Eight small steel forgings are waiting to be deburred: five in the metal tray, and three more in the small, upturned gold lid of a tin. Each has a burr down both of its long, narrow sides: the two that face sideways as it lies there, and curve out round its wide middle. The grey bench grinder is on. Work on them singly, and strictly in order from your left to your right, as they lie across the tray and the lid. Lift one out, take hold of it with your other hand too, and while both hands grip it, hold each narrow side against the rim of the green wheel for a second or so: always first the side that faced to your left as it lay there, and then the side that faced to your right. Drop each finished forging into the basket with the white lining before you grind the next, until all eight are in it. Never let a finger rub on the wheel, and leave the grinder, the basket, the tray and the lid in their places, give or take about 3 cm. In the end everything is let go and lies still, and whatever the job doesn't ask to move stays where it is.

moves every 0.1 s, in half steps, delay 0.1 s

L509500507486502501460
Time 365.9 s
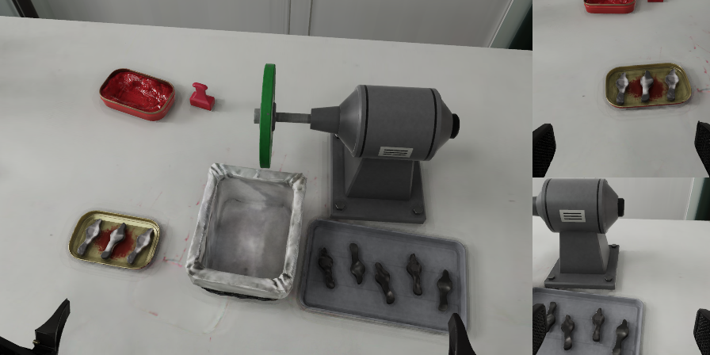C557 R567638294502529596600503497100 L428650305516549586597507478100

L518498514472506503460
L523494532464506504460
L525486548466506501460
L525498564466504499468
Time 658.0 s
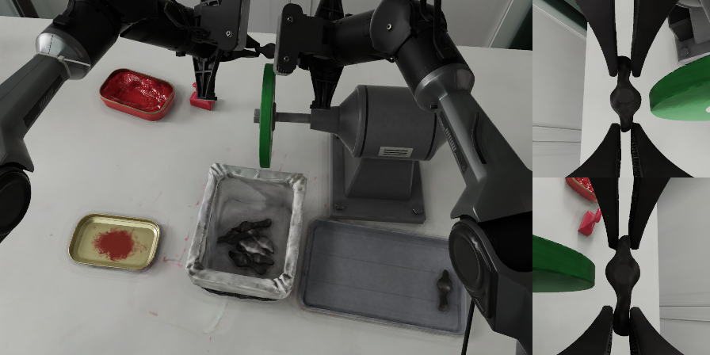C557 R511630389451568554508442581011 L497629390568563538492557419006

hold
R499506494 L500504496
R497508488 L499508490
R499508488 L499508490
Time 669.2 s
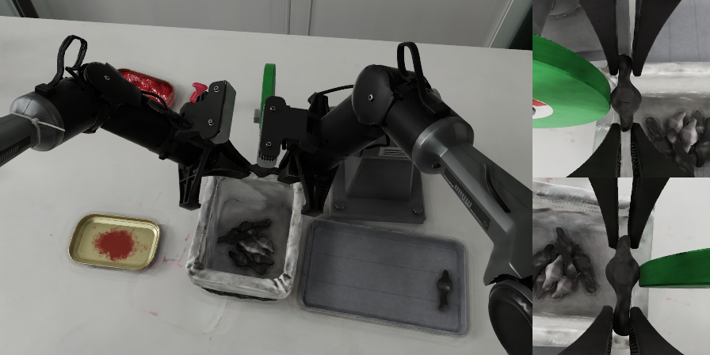C557 R508647348456588517508486599011 L494647349571570503492512401006

R501498506 L500498504
R501498506 L500498504
R501500492 L501500490
R500502478 L500502478
R499504470502500500514 L499504468
R498504462498500500513 L498504460
R501502454494500501509 L497510454494500499495
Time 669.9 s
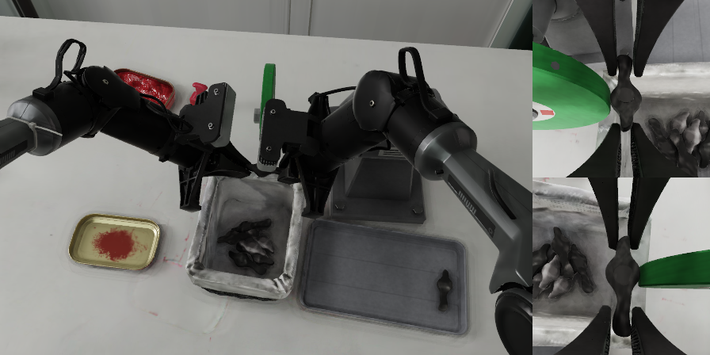C557 R508646347456587520508481598018 L494646349572569507493517402006

R509498451492502501500 L493518452492502501495
R519482450490502499500 L491520455492502503495
R525468451490502499500 L492520457492502503495
R552476454488506497500 L488524445488502515495
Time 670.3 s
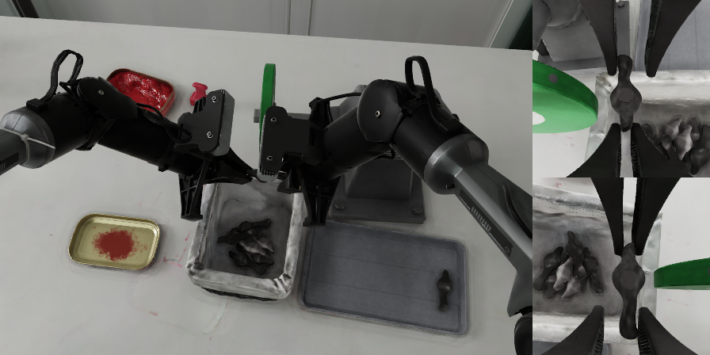C557 R508642343455587522508480598022 L495645346573568509495518402006

R576492458483512496500 L489528431483504528495
R587518463477528494500 L482530425484500540495
R581534466473538493500 L474530426487494546495
R569544463471546493500 L466526441493488547495
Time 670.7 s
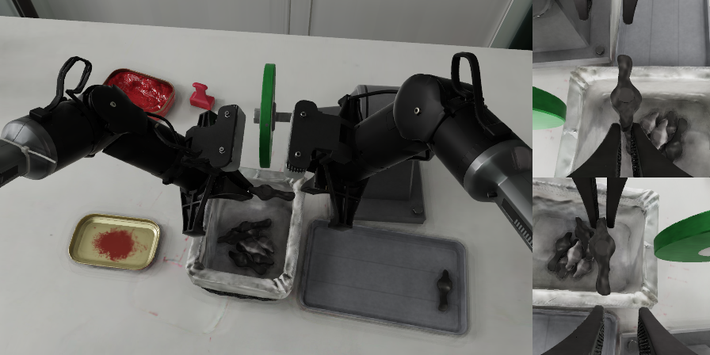C557 R517639340457587522515483597022 L495646338564577506493514401006

R563546465473548493500 L461524454497484547495
R561546468475550493500 L461524468503480546495
R561544470477552492500 L462520478508476543495
R563544467479552492500 L467516491514474539495
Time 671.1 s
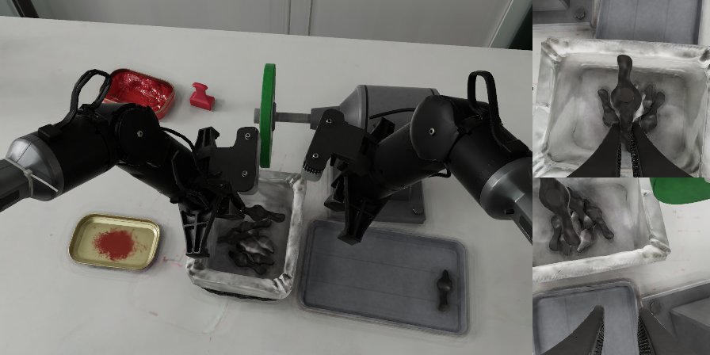C557 R526644336465591522537492592022 L492647332544589512498514401006

R563544465479552494500 L470514501520472536495
R563542463479552494500 L475520513525472530495
R563542463481554494500 L482528520529472525495
R560542462483554494500 L484552520524478518495
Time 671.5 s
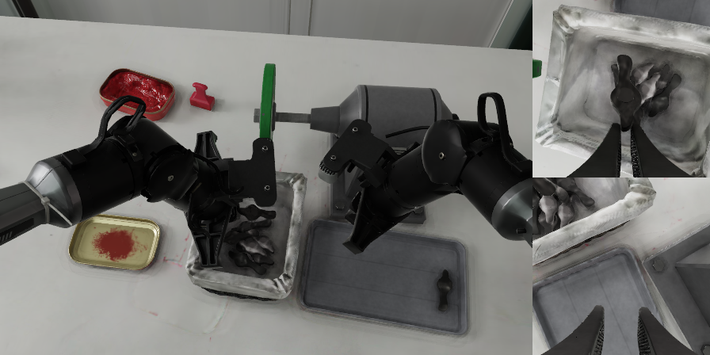C557 R534649333474594523561497580022 L490647334526592528509527404006

R562542459483554494500 L483580512516486514495
R562540457483554496500 L478594500505492514495
R562540455485554495500 L475590493499498512495
R560540454487554495500 L477564490497500510495
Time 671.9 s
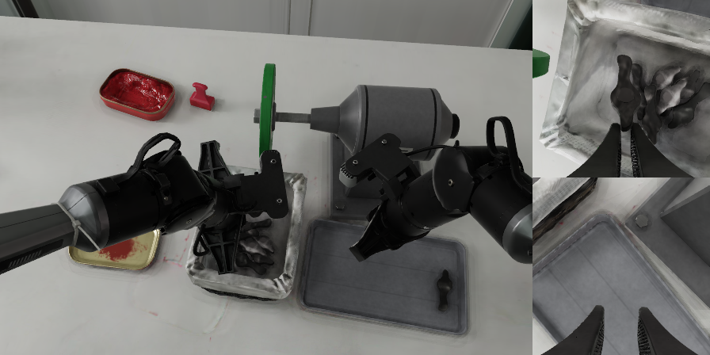C557 R541654329482595524580500560022 L491655336520589540515537408006

R560540454487554495500 L477542490497500510495
R559538452488554497500 L477530490497500510519
R559538452490554497500 L475528489497500510519
R557538448490554497500 L475528489497500510513
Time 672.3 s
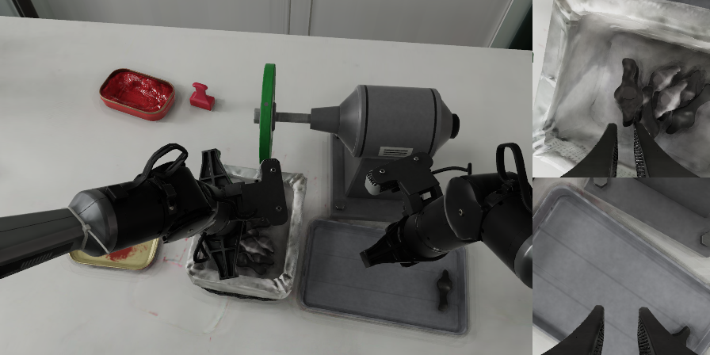C557 R549658324490596525593500536022 L491658337521589540516537409017

R557538448492554497500 L475528489497500510500
R555538446492554497500 L479524490497500508500
R553536446494552497500 L487516493499500506500
R542528456494538499500 L494508497
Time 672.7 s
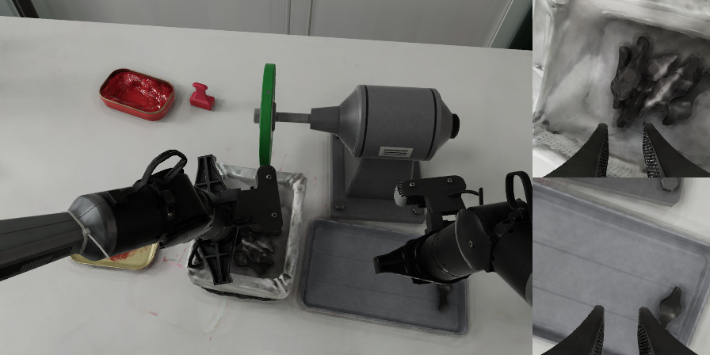C557 R556662319498597525600500509022 L489660336518590539514537408024

R536524458494534499500 L498504498
R532524459494530499500
R532524459494530499500
R530522461494526499500
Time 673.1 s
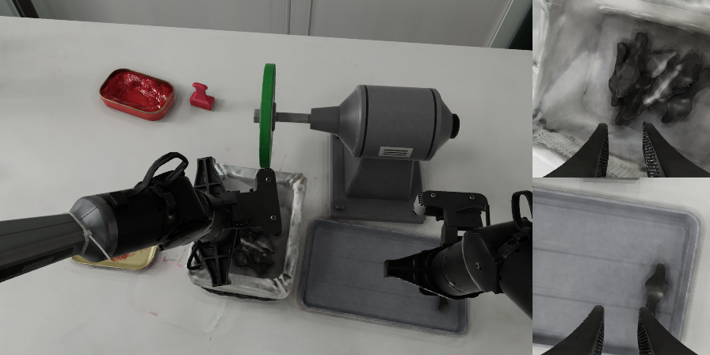C557 R560665315502597525600500492022 L488661335517590539514537408024

R526520463494522499500
R524520463494520499500
R524520463494520499500
R524520463494520497500
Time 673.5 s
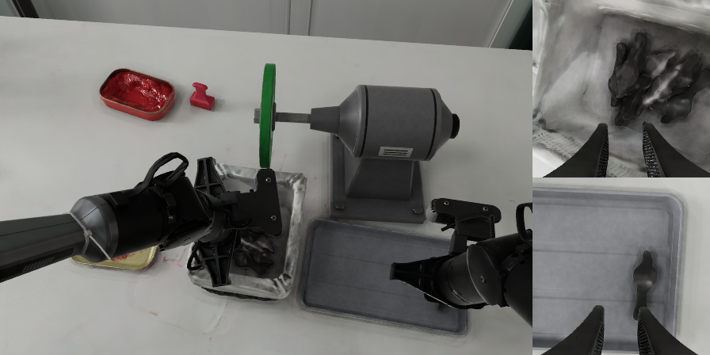C557 R562666313504597526598501483022 L488661335517590539514537408024

R521518466494518497500
R517516468494514497500
R513514473494510499500
R511512475494506499500
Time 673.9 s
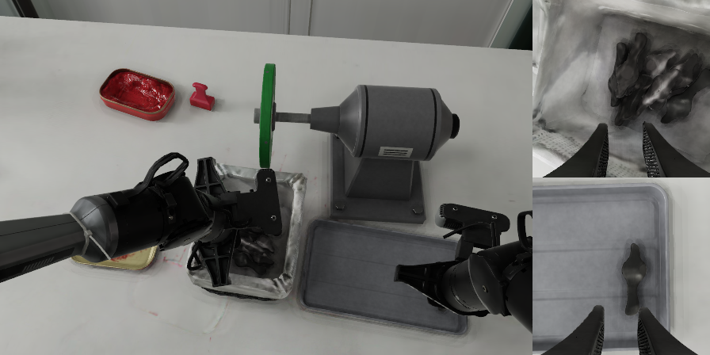C557 R563667312506596526597500476022 L488661335517590539514537408024

R511512475494504499500
R511512473492504499500
R510510479494504499500
R507506485496504498500
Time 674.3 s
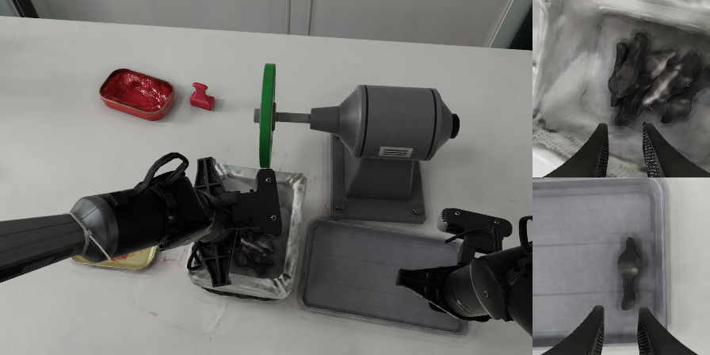C557 R564668310506597525597500475022 L488661335517590539514537408024

R505504489
R503502494
R502502496
hold
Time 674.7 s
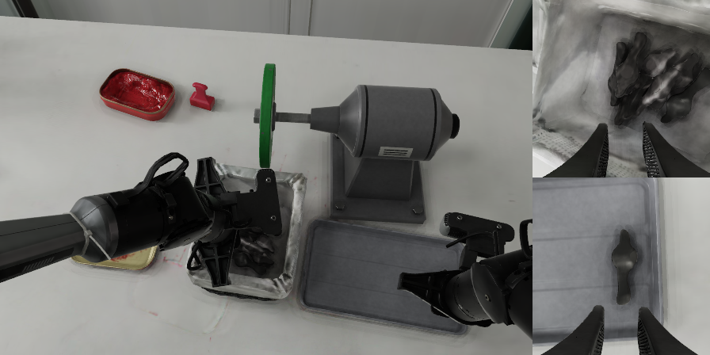C557 R565668309507597523596499474022 L488661335517590539514537408024

hold
hold
hold
hold
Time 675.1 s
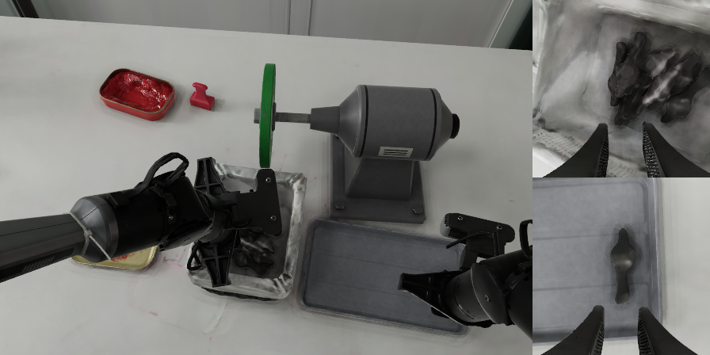C557 R565669309507597523596499473022 L488661335517590539514537408024

hold
hold
hold
hold
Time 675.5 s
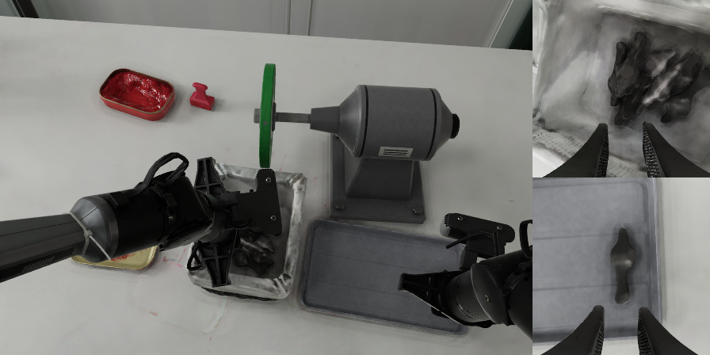C557 R565669309507597523596499473022 L488661335517590539514537408024

hold
hold
hold
hold
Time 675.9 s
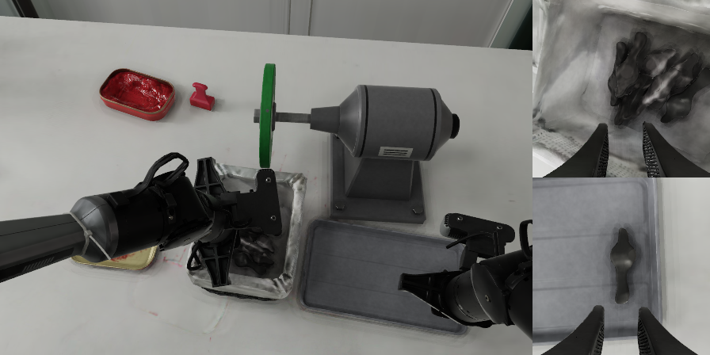C557 R565669309507597523596499473022 L488661335517590539514537408024

hold
hold
hold
hold
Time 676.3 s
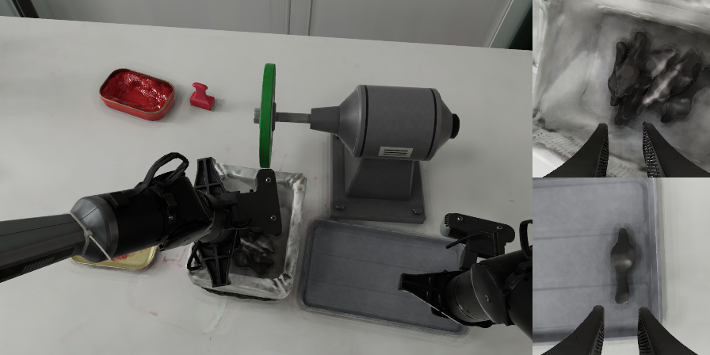C557 R565669309507597523596499473022 L488661335517590539514537408024

hold
hold
hold
hold
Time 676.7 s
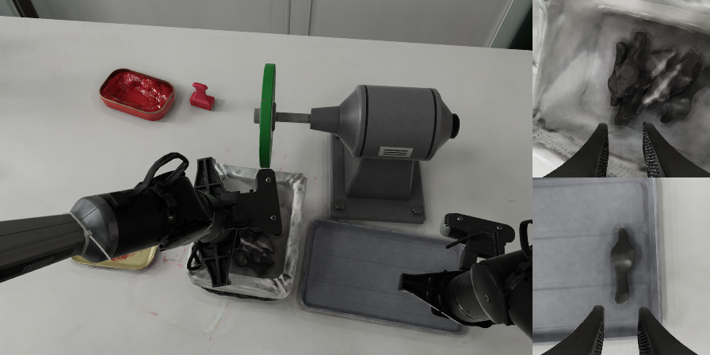C557 R565669309507597523596499473022 L488661335517590539514537408024

hold
hold
hold
hold
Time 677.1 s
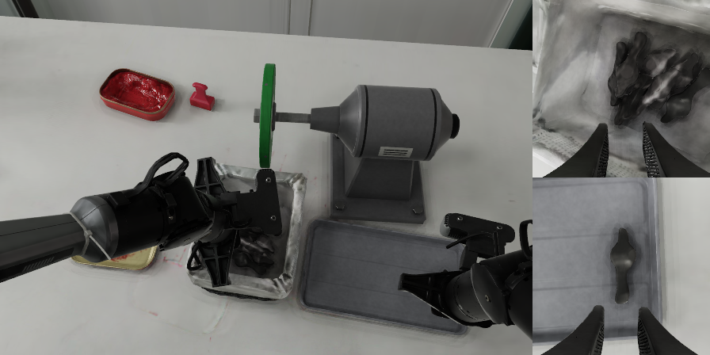C557 R565669309507597523596499473022 L488661335517590539514537408024

hold
hold
hold
R502520504 L500494502
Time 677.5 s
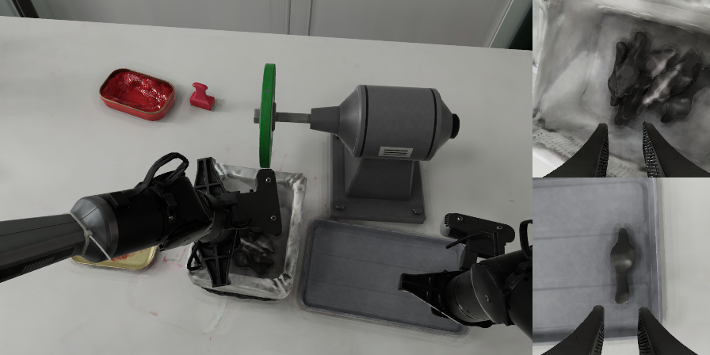C557 R565669309507597523596499473022 L488661335517590539514537408024

R505540506500498500500 L502488502
R505548510 L504480504
R505546512 L509470507
R503532514 L511462509
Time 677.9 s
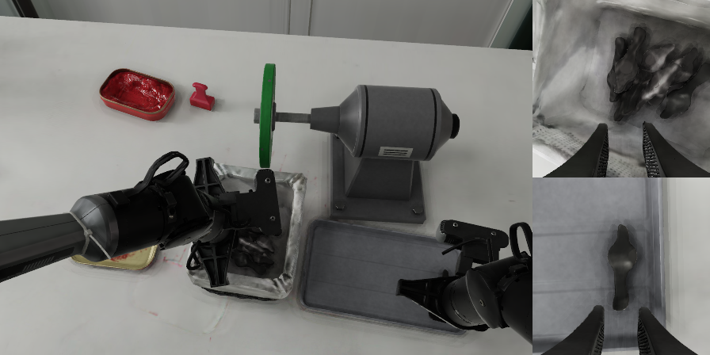C557 R565674309507597522597499475022 L487661335515591539513537408024

R503524514 L513458509
R503520512 L509454513
R503520510 L508450517499500494500
R503514506 L504448524499502492500
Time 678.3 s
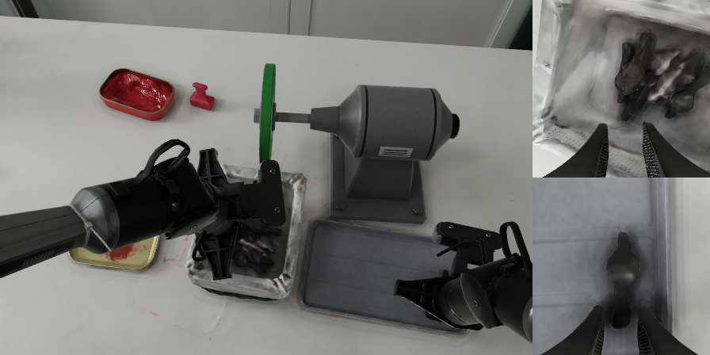C557 R565678310507597523597499475022 L489657336515591538513536408024

R502510504 L499450530497502492500
R502506502500500500478 L494454539497502490500
R502506502500500500478 L491458545497502490500
R502506502498502500490 L489466547499502488500
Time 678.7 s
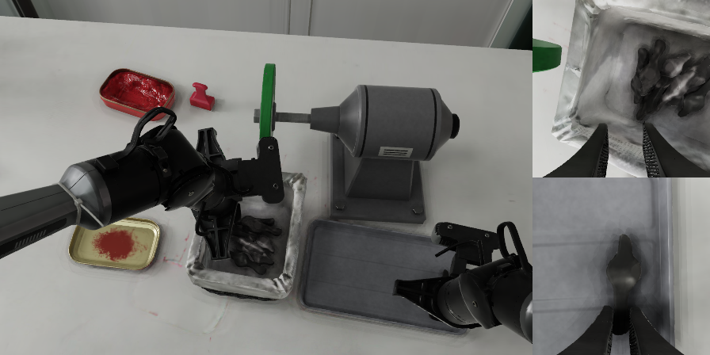C557 R566678311507597523597499475011 L488651340518592535513533407024

R502506502498502500491 L487470548499504488500
R501496506504502502491 L489476547499504490500
R501486510508502501491 L491476549499506490500
R499482512508500501491 L495472549501506488500
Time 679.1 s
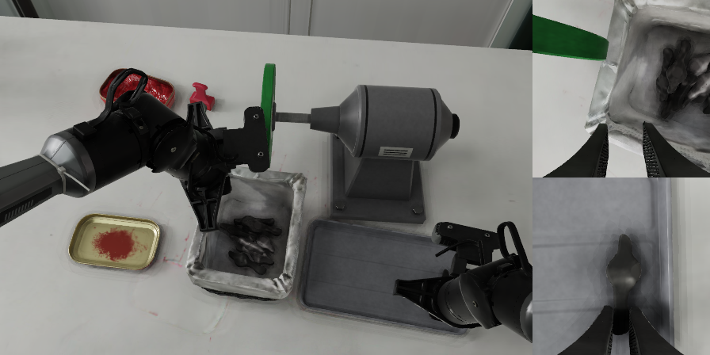C557 R566678311507597524597499475011 L486648348523591534512531406024

R499480510508500501491 L495472551503508488500
R497460514508498501491 L499470550505508485500
R497440514508498499491 L501470548505510485500
R491424529512488499491 L504470544505510487500
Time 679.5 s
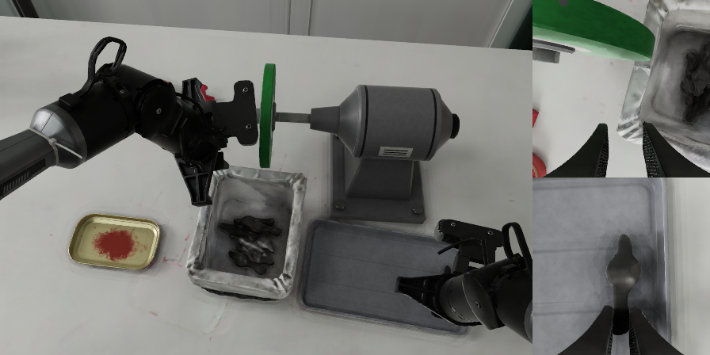C557 R566676312507596526597499475011 L485645355530590533511531406024

R480416542516480500491 L504470542505510489500
R476426543516478500491 L505474534505508489500
R472426545518474500491 L505474532507506489500
R469422547518470498491 L505474532507506489500
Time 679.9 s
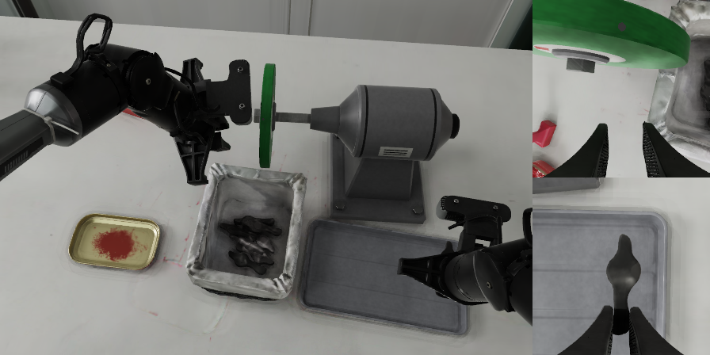C557 R565666317506594532598500483011 L486642361536588532507532406024

R468426545518470498491 L505474532507506491500
R466422546522468498491 L505474532507506491500
R464418544522466498491 L505474532507506491500
R466422540522470498491 L505474530507506491500
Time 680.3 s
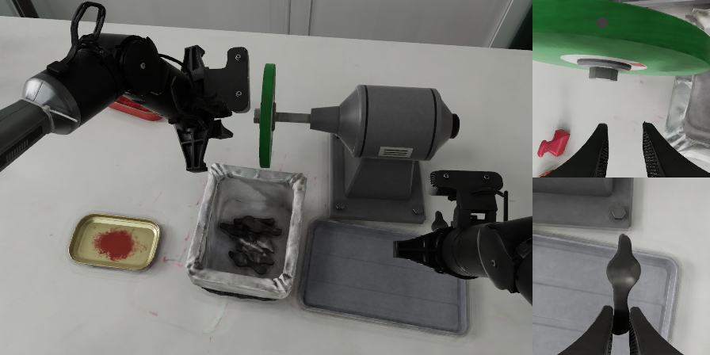C557 R561656324501591541600499499011 L487640365540585533504535406024

R466416540522470498491 L505474530507506491500
R464410538524468498491 L505472530509506491500
R465416534522470498491 L503474528507506491500
R463414534524468496491 L505474528507506491500
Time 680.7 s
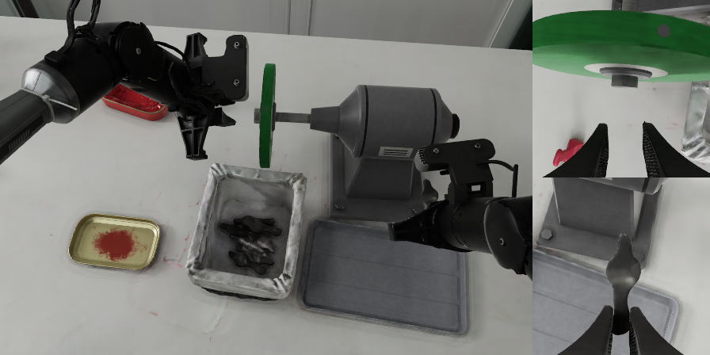C557 R557646330496587549599496515011 L488638369544583534502537407024

R461412536523466494491 L505472528509506491500
R463418532521470494491 L504474524507506491500
R461416536521468494491 L505474526509506491500
R460414540521466494491 L505472528509506491500
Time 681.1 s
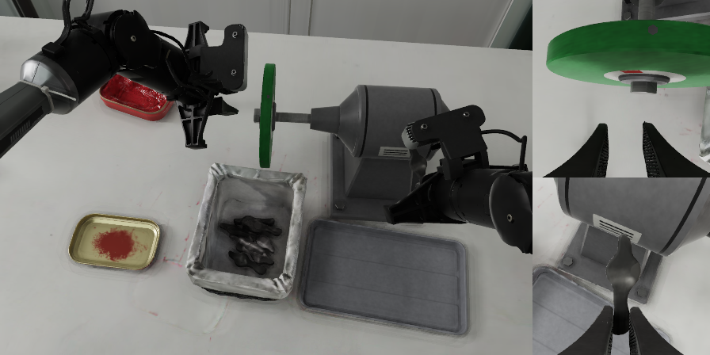C557 R553635336490582556595490530011 L489636372548580535500540408024

R461424536519470494491 L503474526509506491500
R460430542517468492491 L503474526509506491500
R457432547517466490491 L504474524509506491500
R460440542517468492491 L504474522507504493500
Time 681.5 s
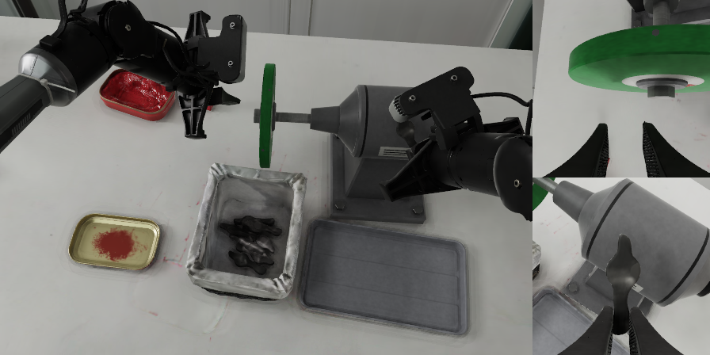C557 R548625343484577561588483544011 L490634375552577536498543410024

R459444548517468490490 L504474522507504493500
R456446557517466488490 L502472524509506493500
R459450550515470490490 L502474522509504493500
R458458557515468490490 L502474520509504493500
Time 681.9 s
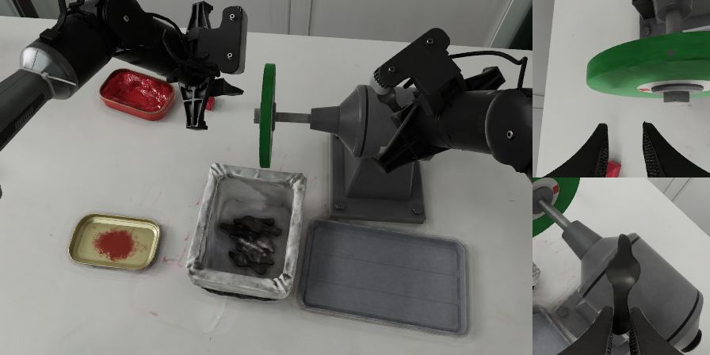C557 R543619352479574564578473557011 L491632378555575537496546411024

R454466565515466490490 L502474520507504491500
R458470563513468491490 L502474522507504491500
R458480565513468489490 L500474520507504493500
R457484569513468489490 L500476520509504493500
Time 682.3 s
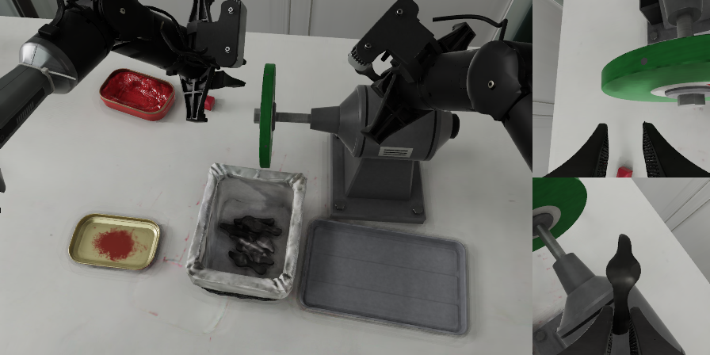C557 R538617363473572564565465568011 L492631380558573537495549413024

R457488567513468489490 L502476518509504493500
R457494569515466488490 L500474518509504493500
R455498569517466490490 L500474520509502493500
R458496563515468490490 L500474518507502493500
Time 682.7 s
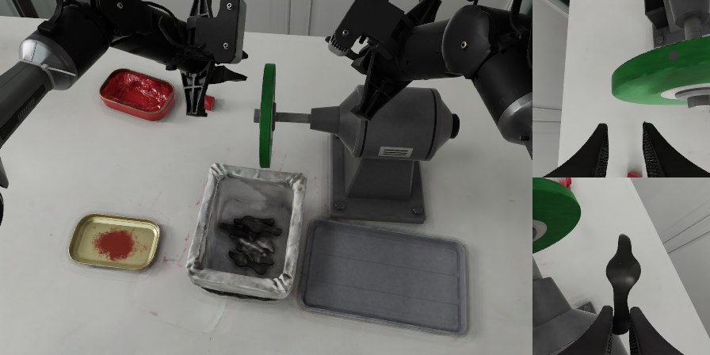C557 R533620376468572562550457575011 L492629382560571538493552415024

R454502559515466490490 L500474518507502493500
R450506557517462490490 L500474520509504493500
R456498541515470492490 L500476516507502493500
R448498523516470494490 L499476514507502493500
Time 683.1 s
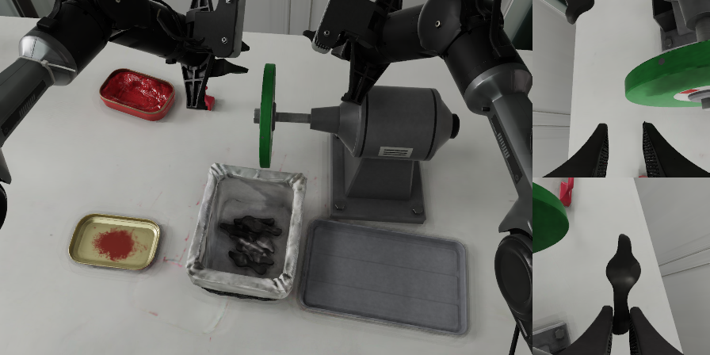C557 R527625387461570560532450580011 L493628384562568539492554416024

R441492512514472497490 L499476514507502493500
R441486508514472497490 L497476514508502495500
R442484502512476499490 L497478514508502495500
R447482497510478499490 L497478512506502495500
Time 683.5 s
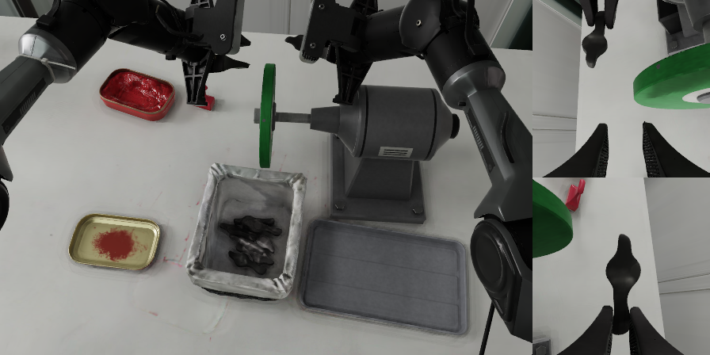C557 R521629391457569557519445581011 L493627385563567539492556418024

R453478495508482501490 L497480512505502493500
R459476494508484501490 L497480510505500493500
R467474493506488501490 L497480508504500496500
R469474495506490503490 L497480510504500496500
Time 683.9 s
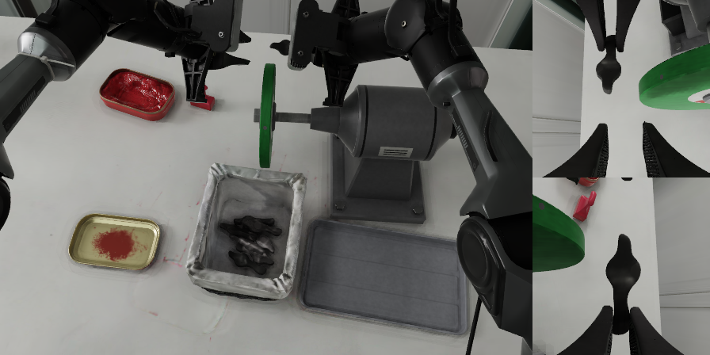C557 R517631391453569555511443581011 L494626386565565539491557419024

R469476495506490503490 L497480510506500495500
R467476493508488503490 L495482511506500495500
R465476494508488501490 L495482511506500495500
R469474493508490503490 L495482511506500495500
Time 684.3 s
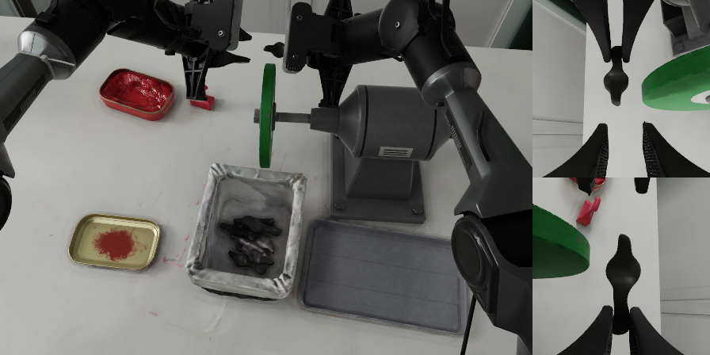C557 R514632391452569554508442581011 L494626387565565539491558419024

R475472494506492503490 L497482510504498496500
R481472496504494504490 L497482508
R483472496505496506490 L497482508
R483472494505496506490 L497482508
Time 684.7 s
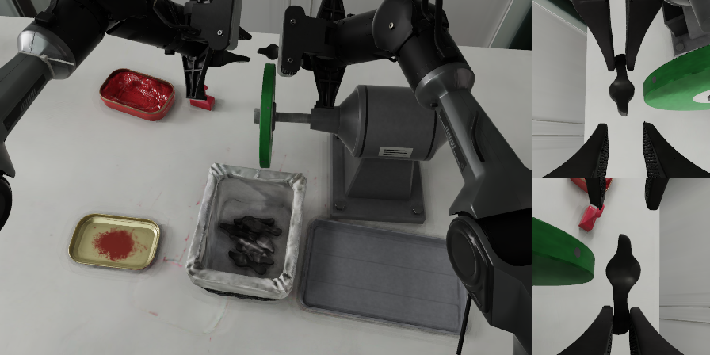C557 R512632390451569553505441581011 L494625387565565539491559420024

R485472493504496504490 L497484506
R489474495504498504490 L496490504
R494476497 L498496502
R494480497
